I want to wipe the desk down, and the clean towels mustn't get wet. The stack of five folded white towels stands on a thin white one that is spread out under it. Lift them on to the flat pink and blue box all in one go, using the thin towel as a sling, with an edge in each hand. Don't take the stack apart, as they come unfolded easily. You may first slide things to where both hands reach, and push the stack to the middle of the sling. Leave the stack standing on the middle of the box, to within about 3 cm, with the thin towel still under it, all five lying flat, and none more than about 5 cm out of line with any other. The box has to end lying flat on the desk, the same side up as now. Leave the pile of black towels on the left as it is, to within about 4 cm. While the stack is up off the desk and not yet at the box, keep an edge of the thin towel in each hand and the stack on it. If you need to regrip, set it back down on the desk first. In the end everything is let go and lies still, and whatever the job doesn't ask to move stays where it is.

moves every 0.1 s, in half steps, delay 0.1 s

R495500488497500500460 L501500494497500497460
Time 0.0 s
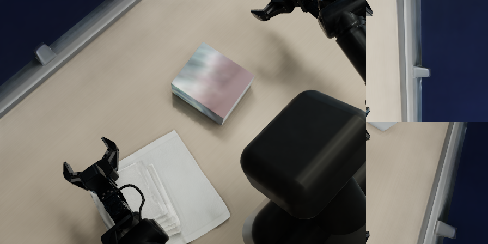C575 R551768413426559531538500592107e624724318 L434765302445525580582497557107e517731194

R493500475493502498460 L501500489495502494460
R481502443485504497460 L498498473490504488460e463486455
R474502418479506497471 L497500461483506483469e449480444
R464502393475506495484 L499496452476510481482
R459502378471506493492 L500494446477510475491
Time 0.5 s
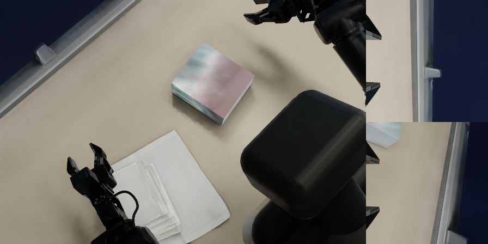C575 R547769398430567526543511589053e623726312 L435767295453543578583492554052e511729187

R454500372469506494500 L494492443477510475500
R456498373469508494500 L493494441475508476500
R456500373469508494500 L491492442475508476500
R454500375471508493500 L491492445477508475500
R453500376472508492500 L488492445477508475500
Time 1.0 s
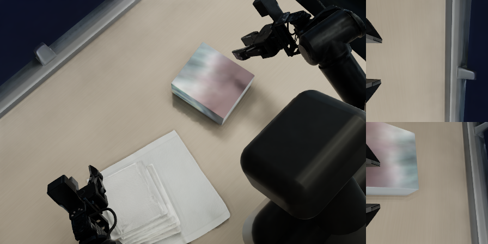C575 R539770367438578511552531579052e617730303 L436768280475569568585482550050e499725182

R454496377478508495500 L488494445477510475500e429478499
R469498422482504494500e541484544 L486494467487504487500e451480494
R482506424478506482500e533488559 L485500466485504489500
R484506415476510473500e509496549 L500510453479508478500
R471500374470512473500e478504508 L491506442474508475500
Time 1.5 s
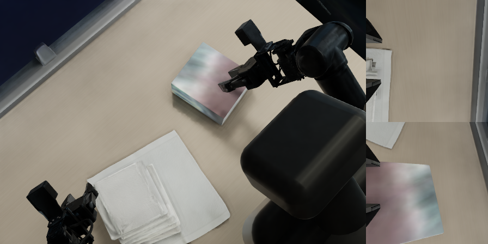C575 R529772346441581504556538573052e614731297 L436769269494583556584474548050e485719182

R466500345466514468500e468508477 L490506444476508473500
R457502318462514466500e467508460 L492508447476508473500e412434487
R454506299461516465500e470506447 L493512441473508473500
R458512291460514461500e471506439 L488516435473508476500
R461518292461510462500e469504437 L494514443474510475500
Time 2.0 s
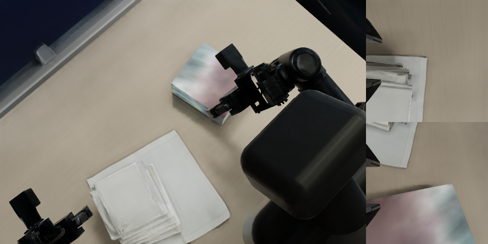C575 R522774321457590495571537559052e610732293 L435772254519591536580464548050e467706181

R464516327469504471500e475502451 L499512452479508478500
R470508382482502484500 L493508459482506484500
R483506441492502491500 L496506473488504489500e468460511
R489502458493502495500e503500510 L496504483492502494500
R495502481e511502522 L497502490
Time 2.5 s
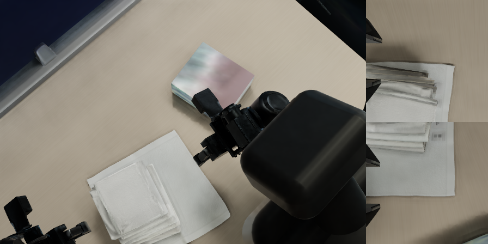C575 R515776294471594482580535549052e605732285 L435774246534591523577459549050e457695183

R501502494
hold
hold
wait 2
R499508498500500500477 L504510502500500500460
R499516496499500498477 L508518504500502497460
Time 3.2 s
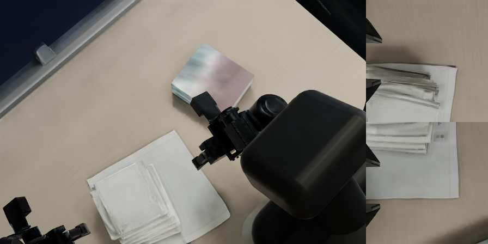C575 R515777293471594482579534550039e607733288 L436775245534591522577459549030e456695184

R497536490502500496484e508500529 L520542509503502495460
R494550487505500493500e508502538 L529558513505502493479e498504507
R498568488510498487500 L534572511505500491493e500510513
R495574491510498484500 L528578506501500492500
R491572489507500484500e473504527 L527574511502500493500
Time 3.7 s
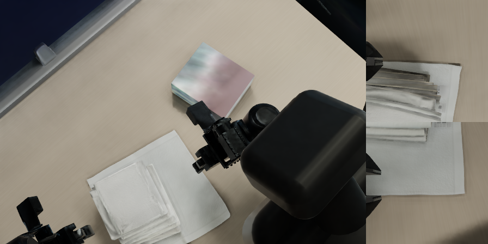C575 R515790291479597487582525552029e606733292 L440788248539589525575454547000e456697186

R488566492507500486500e472504536 L530570517504502492500
R496552501508498491500 L519550510
R498536501503498495500 L515534509
R499520498e497498531 L506518508
R497512500e501498536 L508512506
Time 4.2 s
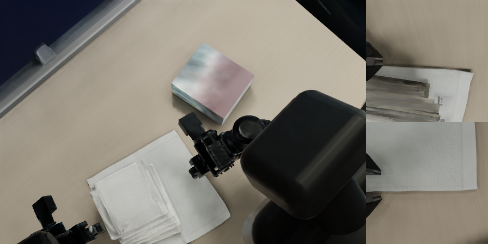C575 R513802289485598490584518551029e602733297 L445800250542587526574450546000e458703191

R501506504 L504506505
hold
hold
hold
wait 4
R500500500500500500471 L503500500
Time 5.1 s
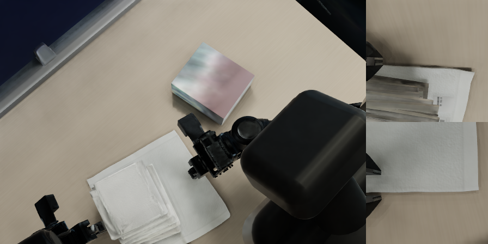C575 R513802290486598490583517552029e602733301 L445800251542587526574450546000e459704191

R500500500500500500471 L504500502
R500500500500500500482 L511498507
R500500500500500500492e503496529 L513498510
R500500500500500500492e504496533 L520500512
R500500503503498500492 L523500515
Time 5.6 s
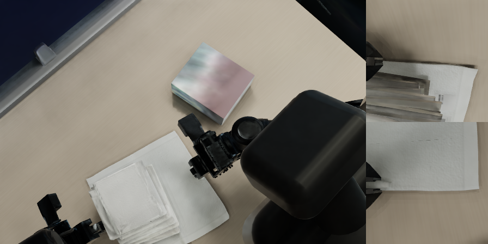C575 R513802290486599490583517552009e602733303 L448801252542587526574451546000e459705191

R500500500 L525500515
L525498515
Re501496530 L525500515
Re501494533 L534500519e502502499
L542502523e503502500
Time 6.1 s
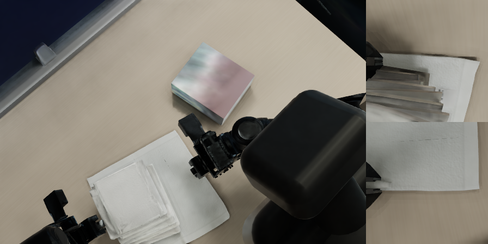C575 R514803290487599491584516553009e602733306 L450801254540588526574453548000e461706191

R496498498 L547502523503502495500
R496498498 L547504523503502495500
L533500515
Re500494526 L527498517
Re502494527 L531498519
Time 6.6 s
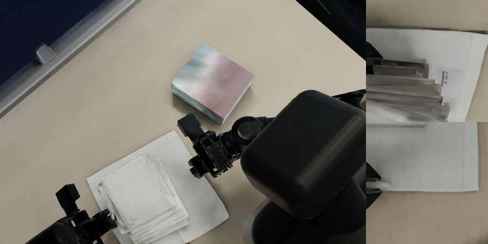C575 R513802290485598490584518552009e602732308 L459801258542587526574451546000e462708191

R503502503 L528498518
L527496517e498500501
L527496517e498498501
L523498512
Re499496521 L517496512
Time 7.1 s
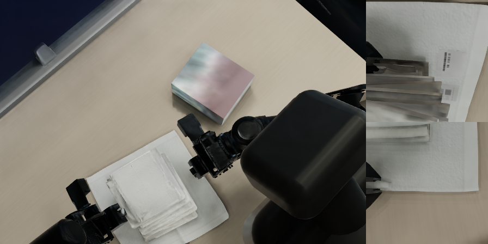C575 R513802290486599491583517552009e602732311 L465802262542587526574451546000e463709191

Re501494523 L515496511
L498494501
L488490495500500503500
L464480481495500509500
L449472472492500512500e476466486
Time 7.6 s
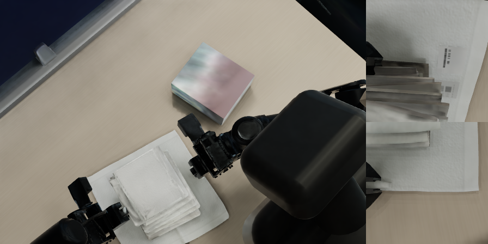C575 R513803290486599491583517552009e601731313 L464800261540588525575453547000e462708190

L441468469488500520500e476464483
Re498496517 L439470467484502528500
Re500496518 L459474479488502520500
L473482486493500514500
L488490495498500507500
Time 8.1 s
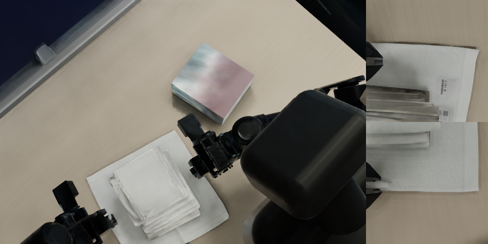C575 R513802290486599491583517552009e601731315 L451794254524596515581472551000e459702188

L497494500e493488498
Le493490501
hold
hold
hold
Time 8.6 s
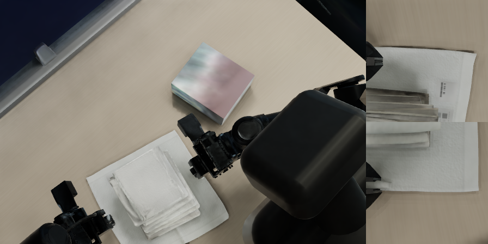C575 R513802290486599491583517552009e601731315 L451794254523596515581472551000e458701187

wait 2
L498504501497500503528
L497510503497500505528
L496524508495502507522
L492534509493504511506
L499534511494504508500
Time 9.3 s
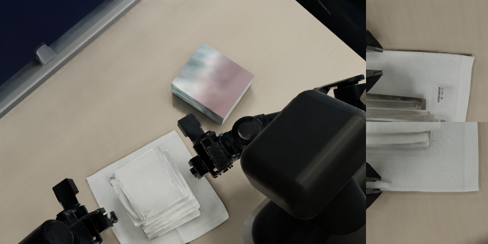C575 R513802290486599491583517552009e601731315 L450797255518598511584479551026e459703189

L501532507497502505500
L500524503e495500509
L503516500e492494506
L500508497
L499504498
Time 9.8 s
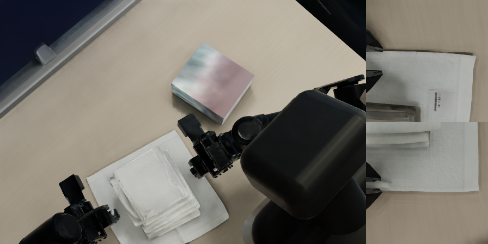C575 R513802290486599491583517552009e601731315 L450802256515598509585482550026e459705193

hold
hold
hold
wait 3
L500500500498500501473
L500500500498500501473
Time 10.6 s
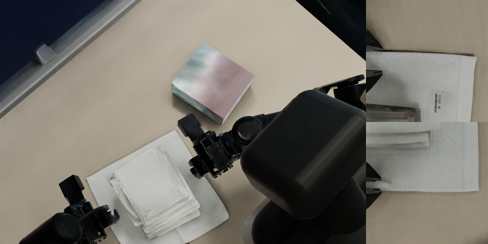C575 R513802290486599491583517552009e601731315 L449803256515598509585483550017e459705193

L503500500500500500483
L502500499500500500491
L502500499500500500491
L502500499500500500491
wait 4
R497492500498500504492 L503492500500500497491
R497486500 L503484500502500496491
R492468499493504511492 L505466503505500491491
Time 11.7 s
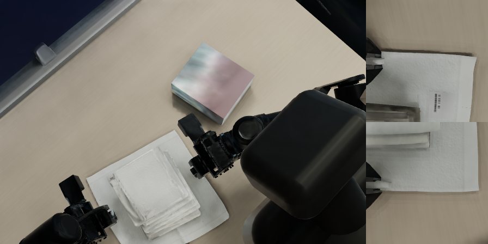C575 R513801290484598490583518552009e602730316 L450801256516598510584481550009e458704192

R486454499491504515492 L508452506509500485491
R480444498488504520492 L513444510512500480491
R476442496486504524492 L515440511513500479491
R482442500490502519492 L509438508510500484491
R488440502495502512492 L505436506508500491491e482462484
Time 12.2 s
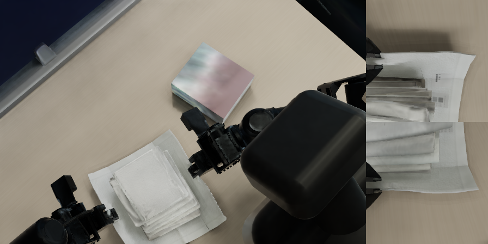C575 R509788288469593480580537548009e607729317 L454788258532593519579463548009e456698189

R491442502498502507492 L501442504e483462486
R494448502 L494450499
R495464504 L498466501
R494476505 L496478501
R495488504 L496488501
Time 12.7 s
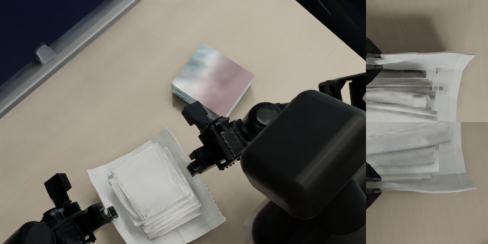C575 R508778287467592479579539547009e608729318 L455777258534592520579460547009e453693186

R495494504e496496511 L496494501
R495496504e496496511 L496498501
R497498505 L496498501
R498498504 L496498501
R498498504 L496498501
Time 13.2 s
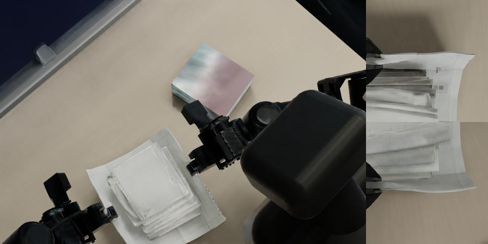C575 R507777288466592480579539547009e608728320 L455776259534592521579461547009e453692186

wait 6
R502496506 L504498505
R505492512500498500492 L508494509
R510484528500496500492 L518484522499496498491
R516476541502494499492 L525476531
R522466562502492499492 L534466547502494499491
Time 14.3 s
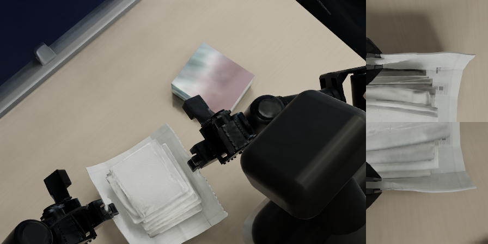C575 R509774292467592478578539548009e610726325 L457773262533592520578462550009e453692187

R527458574503490500492e520458572 L541458557503492500491e493496511
R531458586503490500492e523448582 L545456564503490500491e491498515
R533458587503488500492 L548456564500490500491
R533466594503488500492 L553464571502490499491
R533472597503488500492 L557472575502490499491
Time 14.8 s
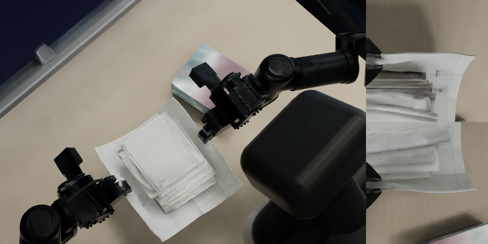C575 R517764311469592475573540556009e615715340 L467763277530592523573462557009e452694192

R537484602502488499492 L559482575502490499491
R536490600502488499492 L561486577502490499491
R537496602503490497492 L561490577502490499491
R537498602502490499492 L563492577503490497491
R537500602502488499492 L563496577503488497491
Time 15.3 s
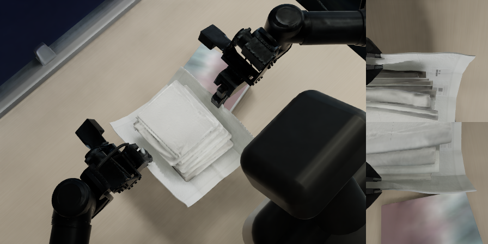C575 R526761335472592472566540564009e618703351 L480761296528592527566462564009e455703202

R537502602502488499492 L562500576502488499491
R534502599502490499492 L565500576502490499491
R536502600502490499492 L563500577502490499491
R533502600500490500492 L561500577500488497491
R530500600500490500492 L559502575500488497491
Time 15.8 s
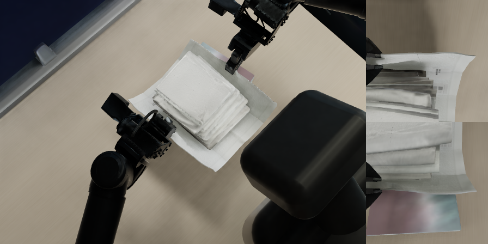C575 R536762359476592470558539571009e615696357 L494761315524592530559461571009e461712217

R523498585500490500492e462472526 L556500568500490500491
R518496576498492501492e469462528 L551500562500490500491
R519496564502492499492 L543500550500492497491e512500550
R518494553502494499492 L536502538e505494540
R508496532 L523500525500498500491
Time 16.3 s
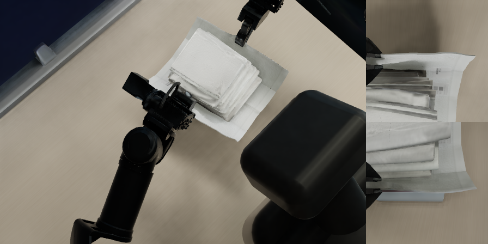C575 R541763377478592467552540575009e608690362 L504762329522592532552461576009e467716229

R508498522 L520498518
R505500509e501482507 L512500505
R505502503e504484505 L508500501e495494504
R505502503 L506500501e494494502
L506500501
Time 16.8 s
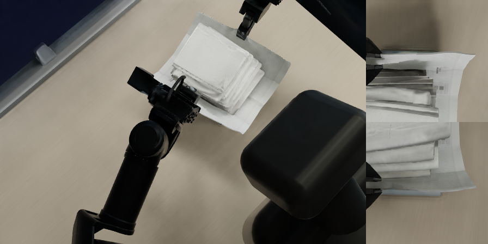C575 R542762380478592467552539576009e608686364 L506762331521592532552461576009e468716232

L507498499
L507500499
L506500501
L504500499
hold
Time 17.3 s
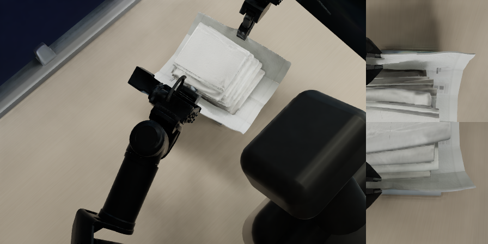C575 R542762380478592467552539576009e608686364 L507761331522592532552461576009e467716232

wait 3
R500504500 L500504500
R501510502 L499510498
R501522502 L497524497
R501532502e498490504 L495534494
R504538502e497488505 L492542491
R512536511 L490544488e492496491
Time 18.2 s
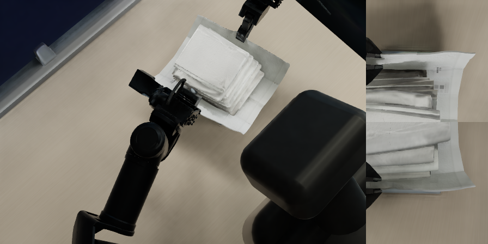C575 R542768380478592467552540576009e607686364 L506767330523592533552460576009e468716231

R513536515 L487544485e493496488
R509538511 L486542483
R503536503 L489540486
R500534500 L490542488
R497526497 L494530492
